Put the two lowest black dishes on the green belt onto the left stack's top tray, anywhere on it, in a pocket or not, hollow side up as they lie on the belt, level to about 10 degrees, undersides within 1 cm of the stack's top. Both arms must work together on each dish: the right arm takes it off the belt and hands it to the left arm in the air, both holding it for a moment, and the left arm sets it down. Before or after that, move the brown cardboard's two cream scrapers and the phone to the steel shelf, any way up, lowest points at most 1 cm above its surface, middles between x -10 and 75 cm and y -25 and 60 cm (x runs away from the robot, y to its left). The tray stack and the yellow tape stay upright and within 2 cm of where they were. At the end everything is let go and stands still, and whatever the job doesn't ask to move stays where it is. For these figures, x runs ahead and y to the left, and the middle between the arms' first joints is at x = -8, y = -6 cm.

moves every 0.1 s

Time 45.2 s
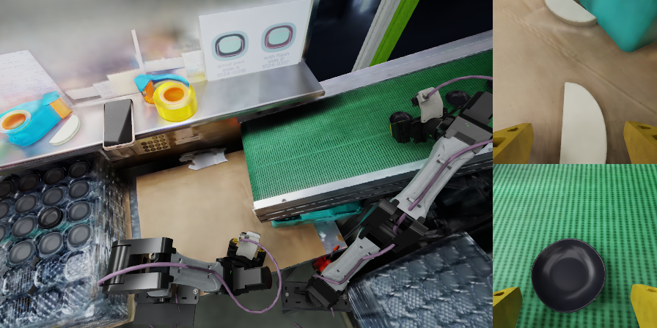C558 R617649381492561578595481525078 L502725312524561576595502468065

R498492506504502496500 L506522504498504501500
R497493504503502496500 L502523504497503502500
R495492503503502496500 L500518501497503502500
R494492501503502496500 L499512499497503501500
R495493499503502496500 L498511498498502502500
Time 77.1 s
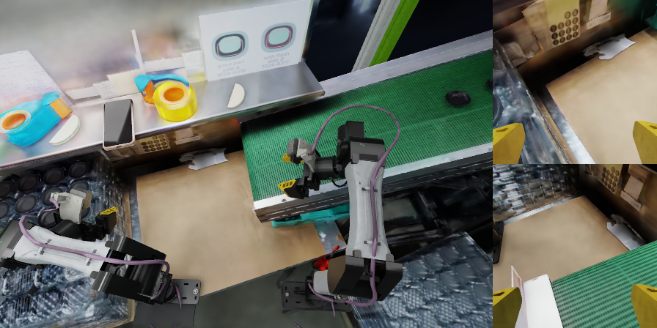C558 R522653340414549518520500598078 L402668324526550583595503469078

L535506514496515502500
L535507512496516502500
L536509512496517503500
L529509510497515503500
L530512510497516503500
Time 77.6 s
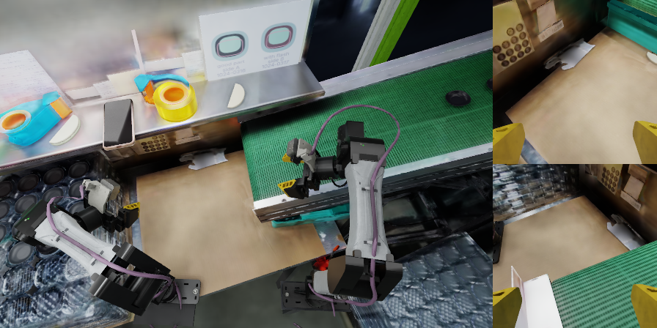C558 R522653340414549518520500598078 L417670330546550573584501446078

L531514511498517504500
L526513509498515504500
L527515509498515504500
L528517510499516504500
L523516508499514504500
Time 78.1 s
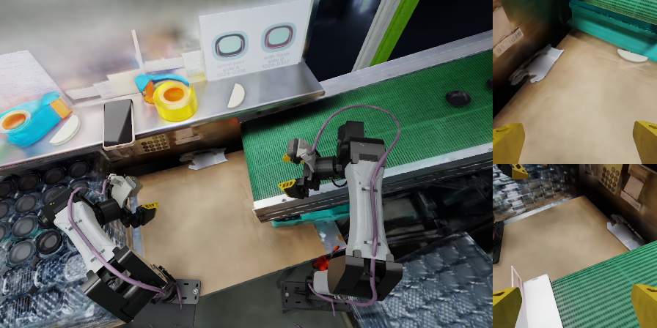C558 R522653340414549518520500598078 L431675334563550560569499428078

L524517510499515503500
L524519512499517503500
L521519511499515502500
L523521511499515502500
L525521513501516502500
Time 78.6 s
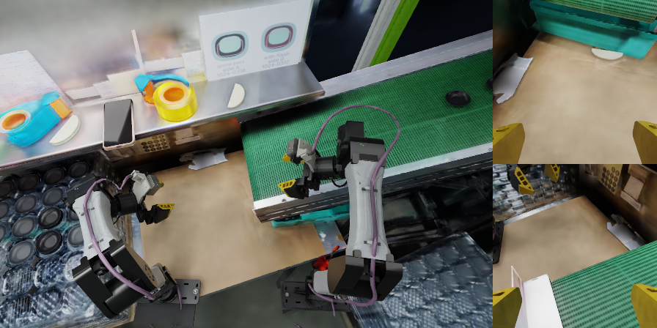C558 R522653340414549518520500598078 L442682337575550544551497414078

L522518512501515502500
L523520514501515502500
L525520516502516501500
L523518514502515501500
L526519515502516501500
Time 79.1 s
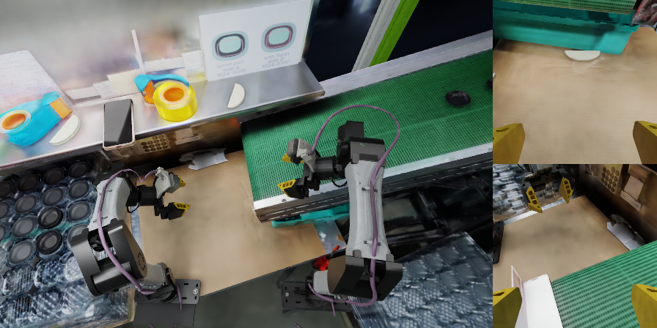C558 R522653340414549518520500598078 L453691341584549523530494405078

L527519517504516501500
L525516518504515501500
L527516521505516500500
L528515524507516500500
L529515523507516500500
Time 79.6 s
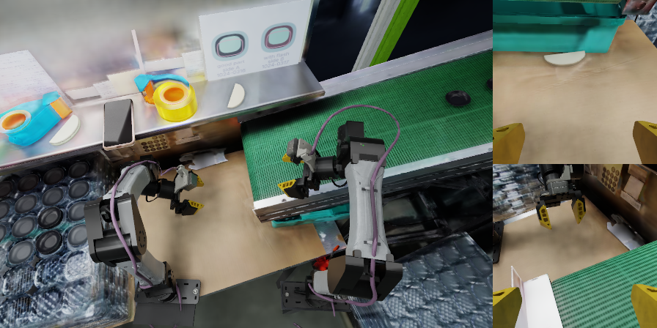C558 R522653340414549518520500598078 L465700345588548503509491401078

L532517522507516499500
L532517522506516499500
L534518523506516499500
L524512517506511499500
L524512516506511499500
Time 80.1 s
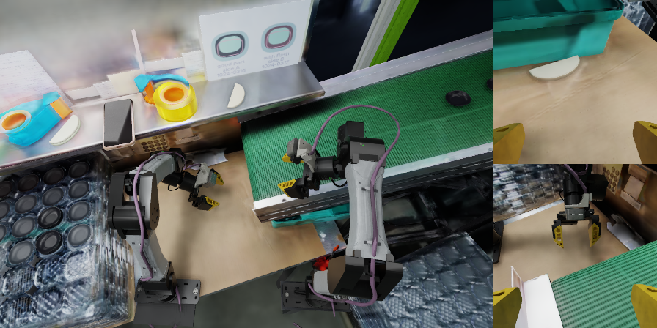C558 R522653340415549518520500598078 L477708350587547486488492401078

L527514515506512499500
L532517519505513499500
L529515513504512499500
L524512511504510499500
L520509510504508499500
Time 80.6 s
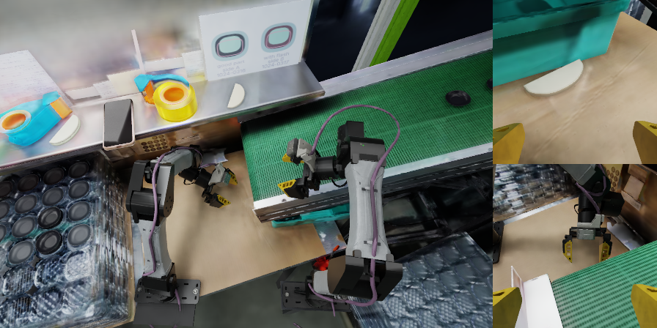C558 R522653340415549518520500598078 L487715353585546475474495404078

L519509510503507499500
L517508507502506499500
L516506505502506499500
L513504504502505499500
L511503505501504499500
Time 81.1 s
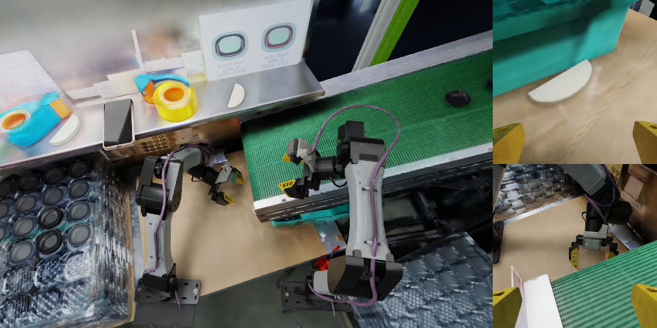C558 R522653340415549518520500598078 L492719356584546470468498405078

L511503503501503500500
L511504502500504500500
L511504502500504500500
L509503503500503500500
L506501501
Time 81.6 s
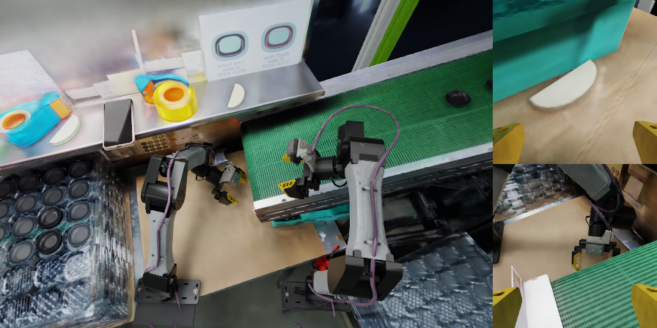C558 R522653340415549518520500598078 L495721357583546468465498407078

L504499500
L504499501
L504499501
L503499500
L502500499
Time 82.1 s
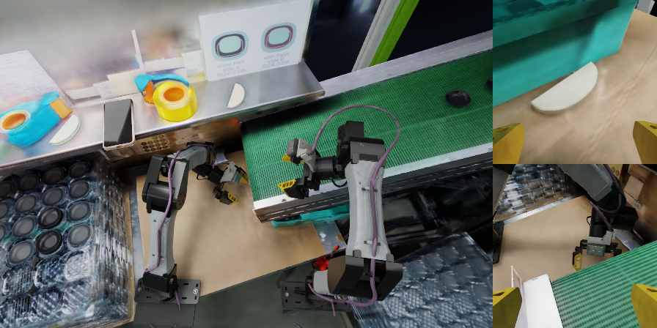C558 R522653340415549518520500598078 L496720357583546467464498407078

hold
hold
hold
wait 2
L502513504501500500517
L505527508500500500517
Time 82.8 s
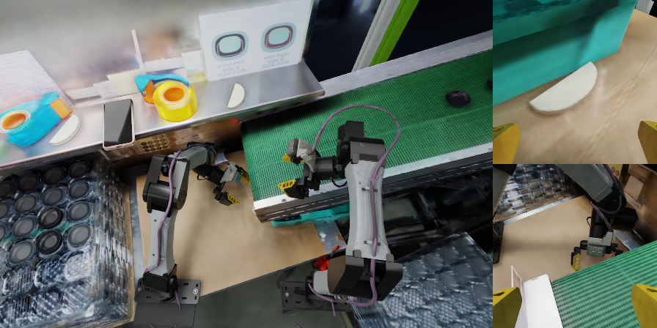C558 R522653340415549518520500598078 L496722357582546466463497407089

L515533508501500500509
L524532507
L531519502503499499500
L533510499503499499500
L527506497
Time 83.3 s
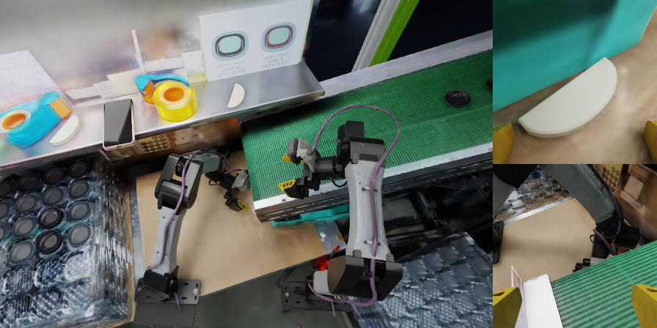C558 R522653340415549518520500598078 L507731356582544464461498408094

L521504498501497501500
L510504500501497503500
L503504501502497504500
L497504500502497505500
L495504497503498505500
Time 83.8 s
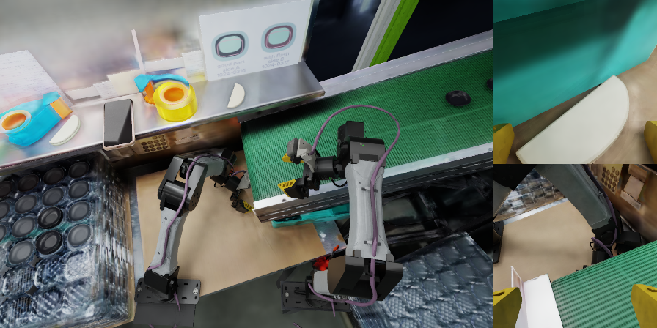C558 R522653340415549518520500598078 L511731355584541465462498407094

L492504494503499505500
L489504490502499505500
L486504486502499506500
L483504482502499506500
L481504480502499506500
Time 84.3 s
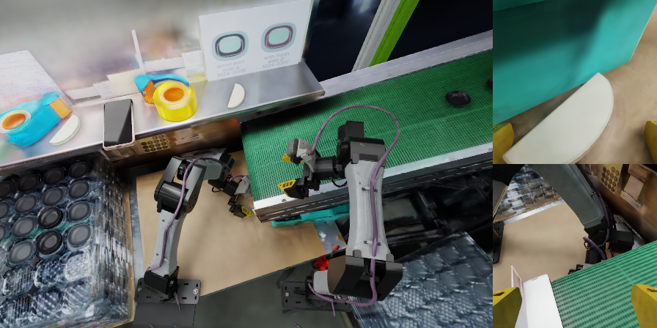C558 R522653340415549518520500598078 L509731350584540464462497408094

L479505480503499506500
L478505481504499506500
L477505481504499506500
L478505481504499506500
L479505483504500506500
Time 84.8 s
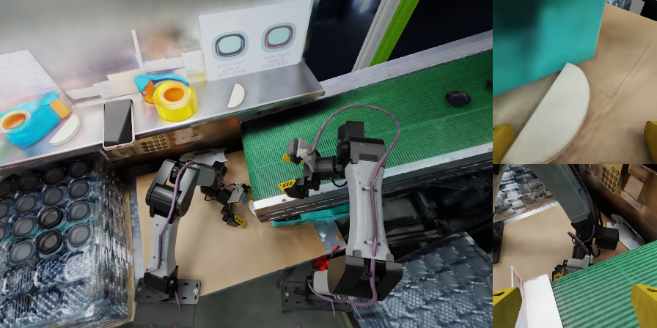C558 R522653340415549518520500598078 L503730341584540465463496407094

L482505487505500505500
L484505489505500505500
L485505489504500506500
L486505490503500506500
L487505491503500506500
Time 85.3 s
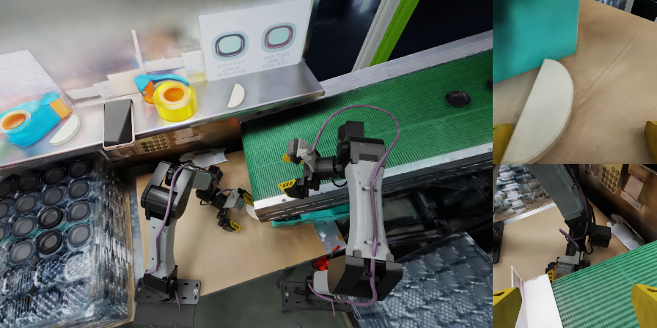C558 R522653340415549518520500598078 L499730338584541465462498407094

L486505491503499506500
L488504492503499506500
L488502495503500506500
L489501499503500505500
L490501500503500505500
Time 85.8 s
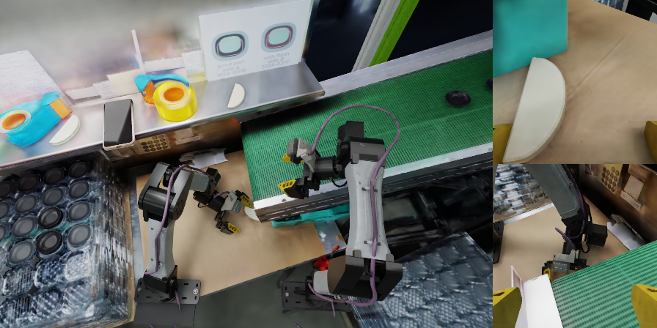C558 R522653340415549518520500598078 L498730335584541465462498407094

L491500501502499505500
L492500501502499505500
L492501501502499505500
L492501501502499505500
L493501501502499505500
L494500501502500505500
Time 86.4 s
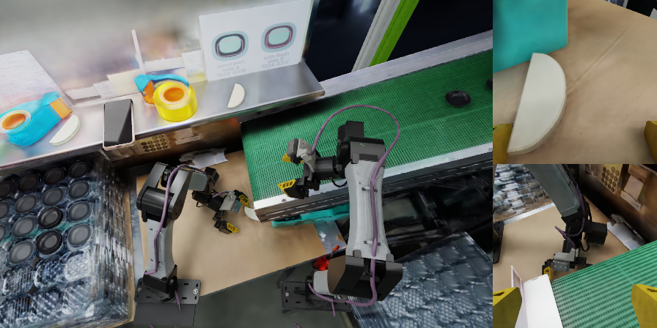C558 R522653340415549518520500598078 L496730336583544466463498407094

L496501499501500503500
L498500498
hold
hold
hold
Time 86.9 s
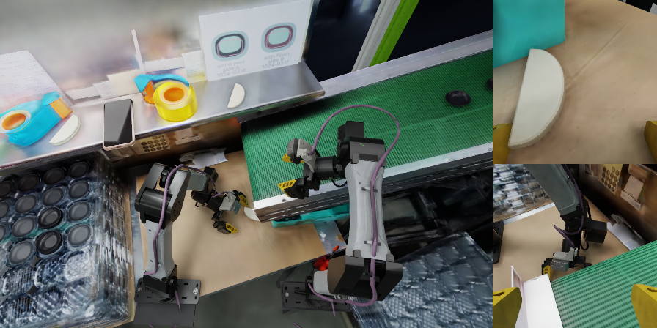C558 R522653340415549518520500598078 L495730336582546466463498407094

hold
L509502504500499501500
L515503508501498502500
L519504511501497502500
L518505511502498502500
L516505510502498502500
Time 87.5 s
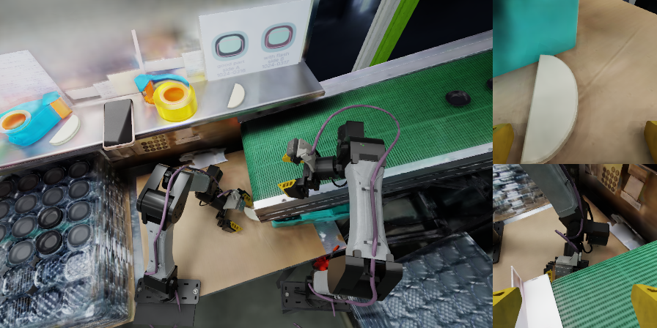C558 R522653340415549518520500598078 L499730337583547468465497406094

L514505510502498502500
L513505509502498502500
L513505509502498502500
L512505508502498502500
L512505508
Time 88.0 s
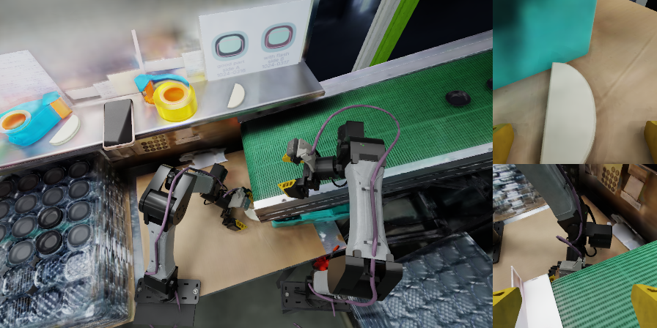C558 R522653340415549518520500598078 L503731339583547470467498406094

L511505507
L508505505
L506505504
L504505504
L504505503
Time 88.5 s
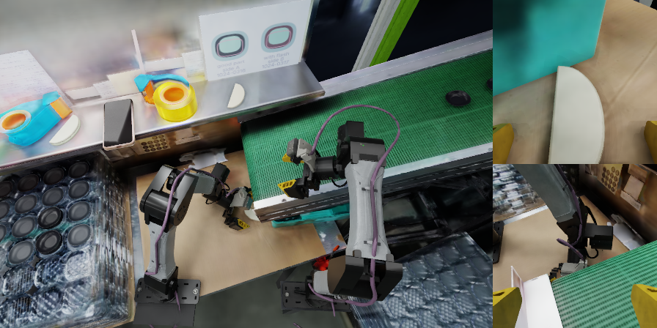C558 R522653340415549518520500598078 L505731340583548471468498405094

L504505503
L503505503
L502505502
L501504502
L500504501
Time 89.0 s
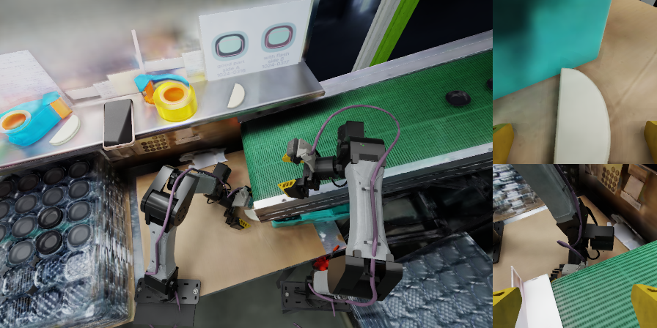C558 R522653340415549518520500598078 L506731340583548471468499405094

L500504501
L499504501
L499504500
L499504500
L498504499
L498504499
L498504499500500501494
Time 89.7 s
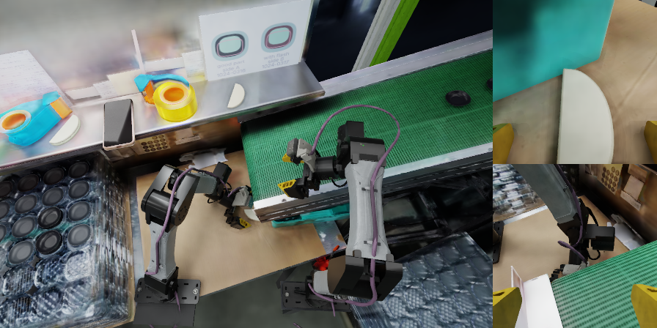C558 R522653340415549518520500598078 L506731341583548471468499405094

L498504499500500501494
L498504499500500501488
L498504499500500501488
L498504499500500501488
L498503499500500501488
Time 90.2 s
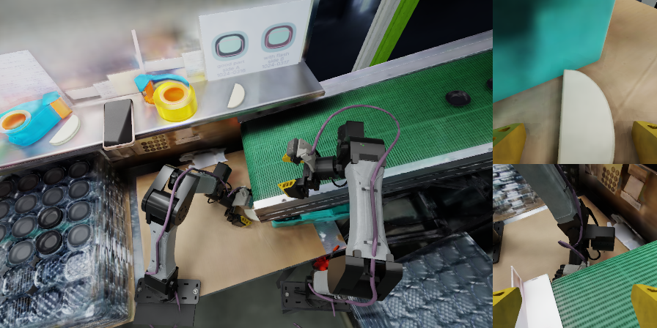C558 R522653340415549518520500598078 L506731341583547471468499405076

L498503499500500501488
L498503499500500501488
L498503499500500501488
L498503499500500501488
L498503498500500501488
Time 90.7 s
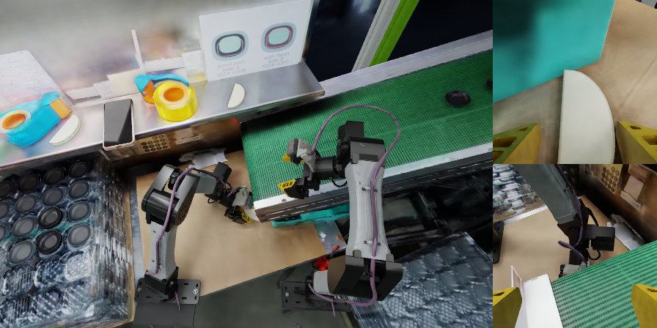C558 R522653340415549518521500598078 L506731341583547471468499405054

L498503498500500501488
L498503498500500501488
L498503498500500501488
L499503498500500501488
L499503498500500501488
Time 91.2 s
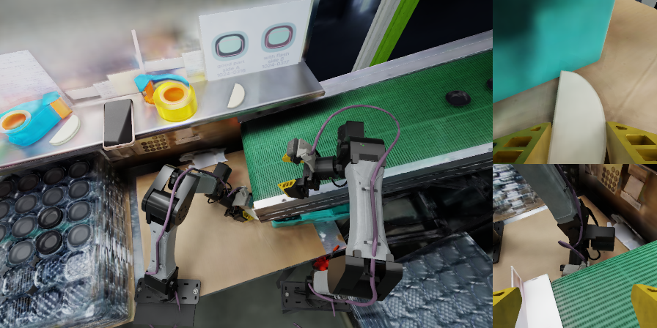C558 R522653340415549518521500598078 L506731341583547471468499405038

L499503498500500501494
L498503499500500501494
L498503499500500501494
L498503499500500501504
L499503498
L499503498
L499503498
L498503499
L498503499
L498503499
L495497501
L491490504500500500500
L486485505
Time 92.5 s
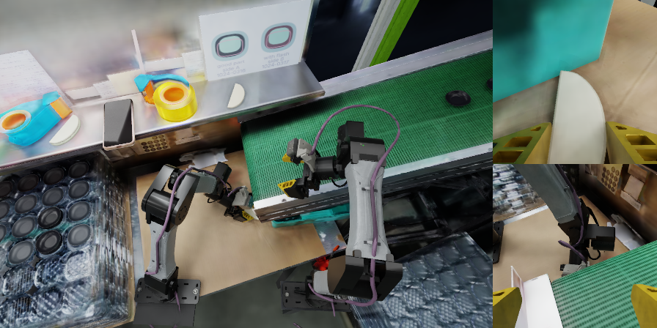C558 R522653340415549518521500598078 L506731341583548471467499406037

L482480506
L487480504
L495481501499500497500
L501481499500501496500
L502481500500500495500
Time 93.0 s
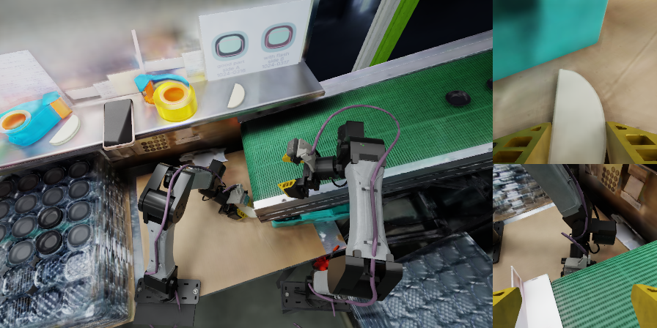C558 R522653340415549518521500598078 L501731343581551471468497405037

L503481501500500495500
L503481501500500495500
L503481501500500495500
L503482503501500495500
L504484504502500494500
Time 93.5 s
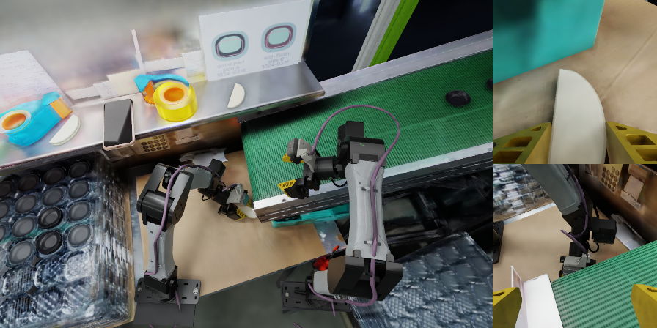C558 R522653340415549518521500598078 L501728342581551470468496405037

L504488504501500495500
L503494501500500496500
L502497500
hold
hold
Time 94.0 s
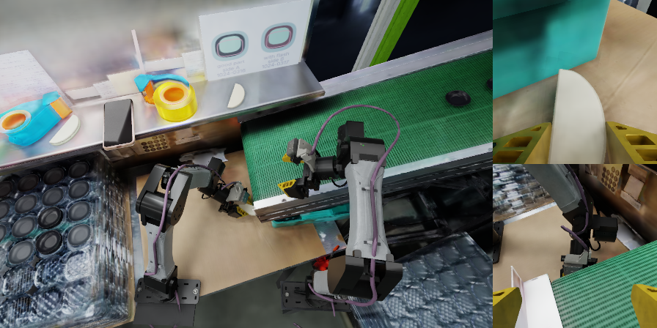C558 R522653340415549518521500598078 L501726343583548471468498405037

hold
hold
hold
L485488499500493501500
L470475499500487502500
L457461496500480502500
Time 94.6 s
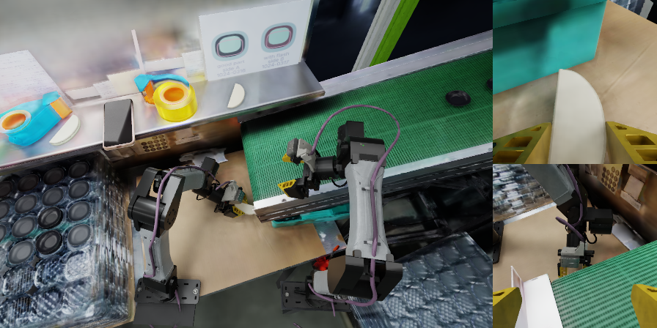C558 R522653340415549518521500598078 L496720343585548478475500403037

L453455496500477503500
L457456492498476504500
L462458491496475505500
L473457495494475505500
L481455499492475505500
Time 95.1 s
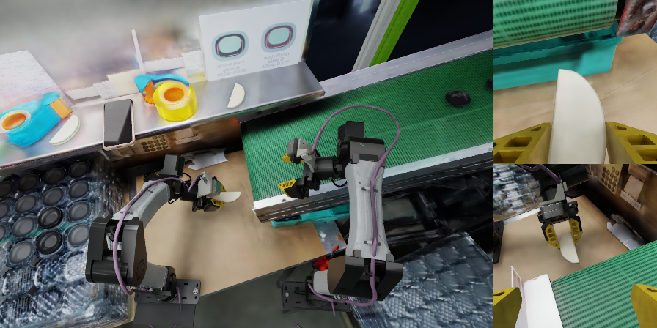C558 R522653340415549518521500598078 L481696342588547509506508401037

L493453505491477504500
L500451510491477503500
L508444517493478502500
L513440520494479501500
L516438524495479500500
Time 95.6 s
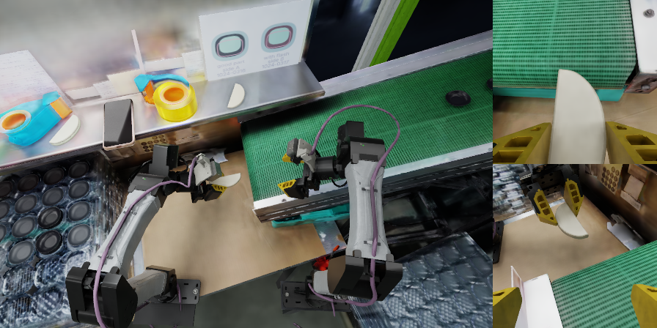C558 R522653340415549518521500598078 L484671344584547525526505404037

L517439527496477500500
L519441530496476499500
L520442533497475499500
L521445541498474498500
L522449546498472498500
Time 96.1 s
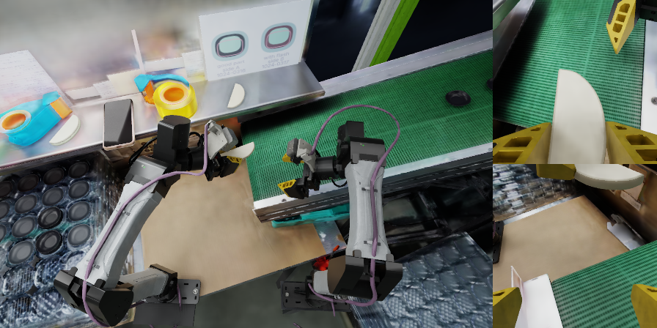C558 R522653340415549518521500598078 L494646350581544539541505409037

L522455551498471498500
L521458554498470498500
L516468556499471498500
L513478555499472498500
L508488549499475499500
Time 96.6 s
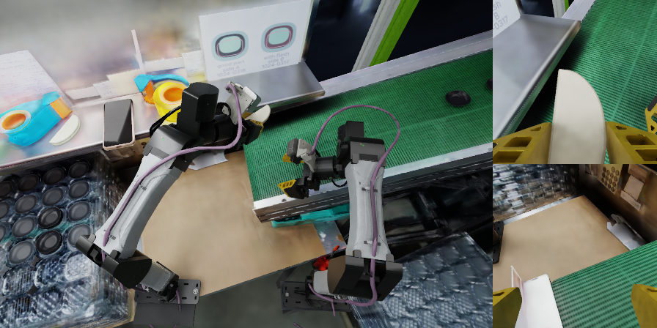C558 R522653340415549518521500598078 L507628366569542558564502423037

L509493550500475499500
L510495552501476499500
L510496551502477498500
L508502554502477498500
L507507554502476498500
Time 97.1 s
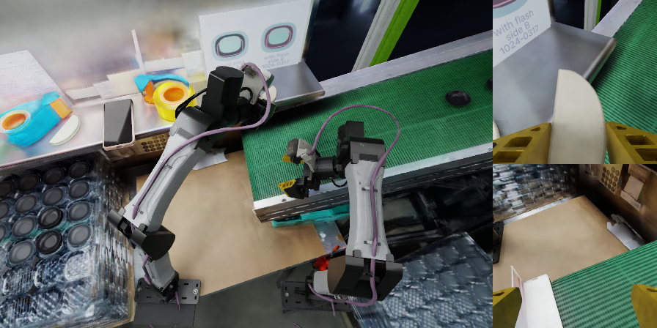C558 R522653340415549518521500598078 L513627381557543570577501437037

L507508555503476498500
L505506543503480499500
L503510538502482499500
L500511533502483499500
L501511532503484498500
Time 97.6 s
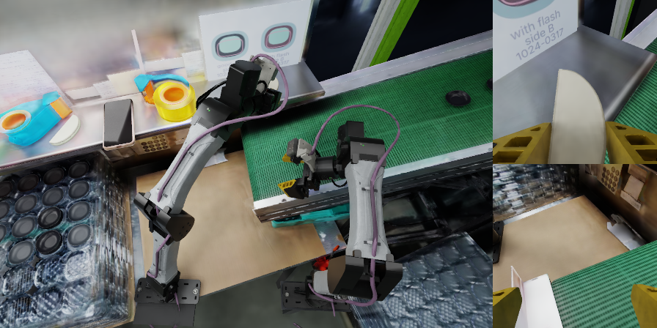C558 R522653340415549518521500598078 L516631393545543578587501450037

L502512530503485499500
L503510526503487499500
L502506522503489499500
L500506518503490499500
L500507516502491499500
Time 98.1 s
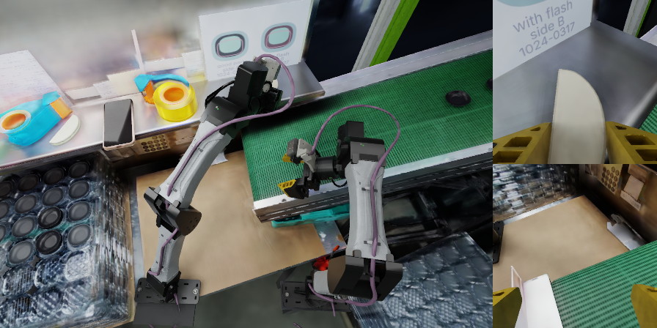C558 R522653340415549518521500598078 L516634398539544581590501456037

L500510516502491499500
L501512516502491500500
L502515517501492500500
L502512517502492500500
L503510516502493500500
